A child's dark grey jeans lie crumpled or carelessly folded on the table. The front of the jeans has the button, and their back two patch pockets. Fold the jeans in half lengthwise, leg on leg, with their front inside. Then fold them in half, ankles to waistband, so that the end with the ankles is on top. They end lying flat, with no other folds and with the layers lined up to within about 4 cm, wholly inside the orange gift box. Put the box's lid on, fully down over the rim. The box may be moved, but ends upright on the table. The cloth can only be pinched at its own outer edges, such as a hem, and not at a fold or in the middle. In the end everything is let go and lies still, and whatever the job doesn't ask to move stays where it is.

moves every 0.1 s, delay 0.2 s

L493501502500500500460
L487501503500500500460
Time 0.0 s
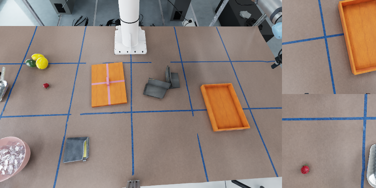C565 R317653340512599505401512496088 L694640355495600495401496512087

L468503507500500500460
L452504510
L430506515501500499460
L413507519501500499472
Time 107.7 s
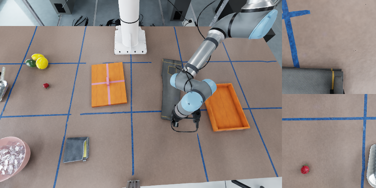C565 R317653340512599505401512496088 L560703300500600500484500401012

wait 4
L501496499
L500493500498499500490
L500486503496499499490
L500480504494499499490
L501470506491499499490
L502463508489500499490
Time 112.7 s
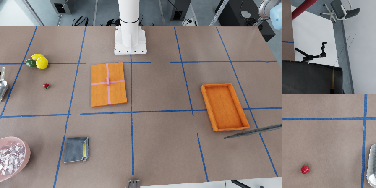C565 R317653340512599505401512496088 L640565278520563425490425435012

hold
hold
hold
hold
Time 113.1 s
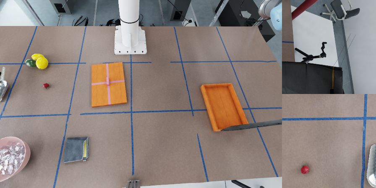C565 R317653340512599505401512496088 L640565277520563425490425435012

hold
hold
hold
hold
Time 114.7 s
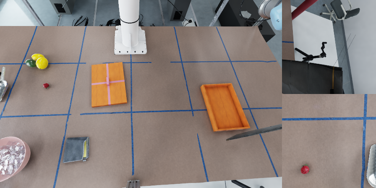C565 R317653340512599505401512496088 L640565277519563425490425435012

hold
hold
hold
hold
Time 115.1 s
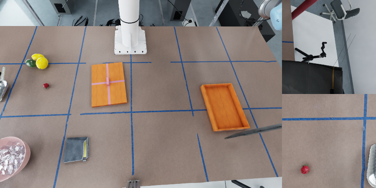C565 R317653340512599505401512496088 L640565277519563425490425435012

hold
hold
hold
hold
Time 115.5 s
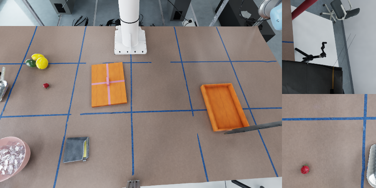C565 R317653340512599505401512496088 L640565277519563425490425435012

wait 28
L500503501
L500507502
L500513508
L499518514
L500523525
L500527534500500501490
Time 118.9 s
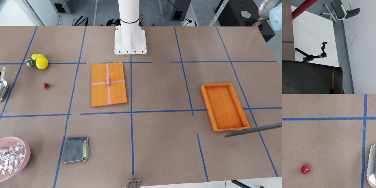C565 R317653340512599505401512496088 L640566278520563425490425435012

L502529546500500502490
L504531556500500503490
L507532564499500505490
L510533568499500506490
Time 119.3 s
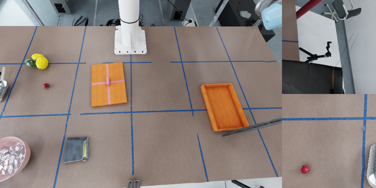C565 R317653340512599505401512496088 L641572285519563425490425434012

L513536568499500507490
L516540567500500507490
L517545564500500508490
L518550561501500508490
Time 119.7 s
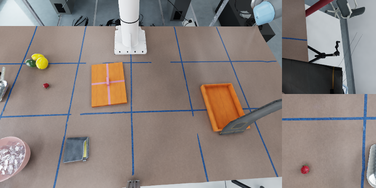C565 R317653340512599505401512496088 L643580301516563424494424435012

L518554559502500508490
L517557557503500508490
L515559557504500508490
L514560557505500507490
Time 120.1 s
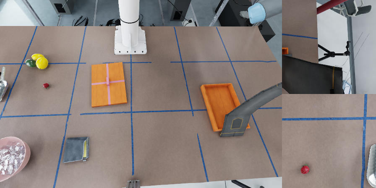C565 R317653340512599505401512496088 L648592315512565425499424435012

L511560558506499506490
L509560559507499505490
L506560559507499504490
L504560559507500504490
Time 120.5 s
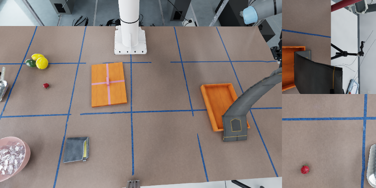C565 R317653340512599505401512496088 L651607329508568428503427432012

L501558560507500503490
L499556561507500502490
L498552564506500501490
L497548566505500501490
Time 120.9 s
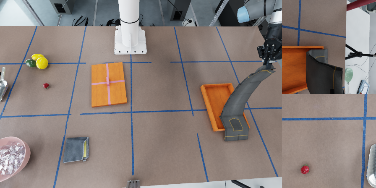C565 R317653340512599505401512496088 L652621343507573432506432427012

L496541566504500500490
L496535565
L496527559
L496520553
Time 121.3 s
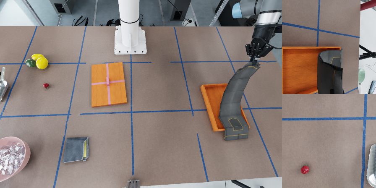C565 R317653340512599505401512496088 L652633358506576435506435424012

L497514541
L497509531
L498505520
L499502512
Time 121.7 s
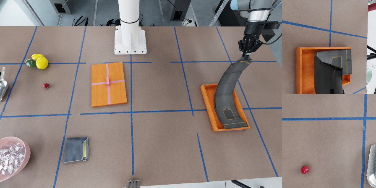C565 R317653340512599505401512496088 L651639371506577436506436424012

L499501507
L499500503
hold
hold
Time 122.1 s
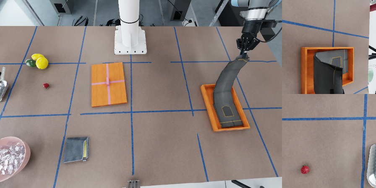C565 R317653340512599505401512496088 L650640375506577436506436424012

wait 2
L501499495
L502498490501500501490
L504496477502500501490
L506494464503500501490
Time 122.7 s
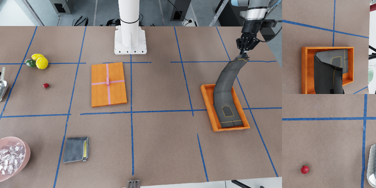C565 R317653340512599505401512496088 L650640375506577436506436424012

L509493447506501501490
L511491432508501501490
L512493420511501501490
L513495412513501502490
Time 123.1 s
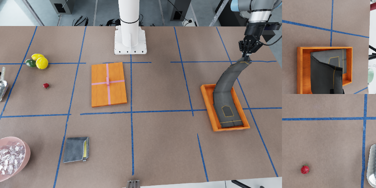C565 R317653340512599505401512496088 L651639368505578438507438422012

L512503408515500502490
L511510407518500502490
L510521409520500502490
L508529411521500502490
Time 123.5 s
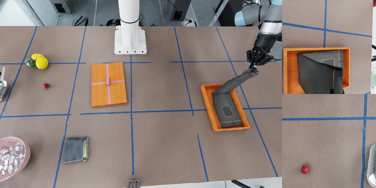C565 R317653340512599505401512496088 L654639348504584447506446416012

L507540416521500502490
L506549420521500502490
L505558427520500502490
L505564432519499502490
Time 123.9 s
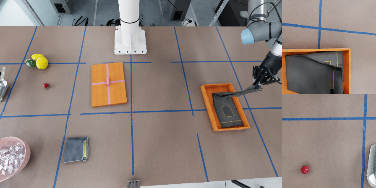C565 R317653340512599505401512496088 L656647327503592462507462408012

L505569439518499502490
L504573445517499502490
L502575453517500502490
L501574458517500502490
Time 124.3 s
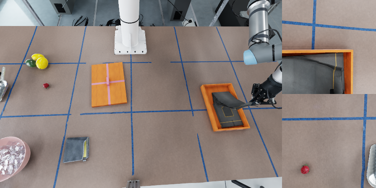C565 R317653340512599505401512496088 L658662311502597477508477403012

L501570466515500502490
L500565472514500502490
L500558478511500501490
L499552483509500501490
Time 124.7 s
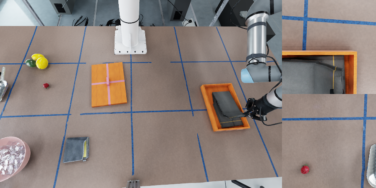C565 R317653340512599505401512496088 L659680300501600491508491401012

L499542487506500501490
L499534491504501501490
L499525494
L499518496
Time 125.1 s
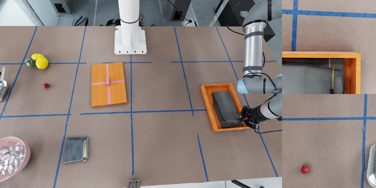C565 R317653340512599505401512496088 L659693296500600499509499400012

L499511497
L498507498
L498503498
L498501498
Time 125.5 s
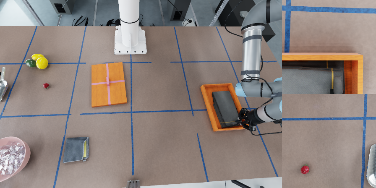C565 R317653340512599505401512496088 L660698295500600500508500400012

L498500499
L498500499
hold
hold
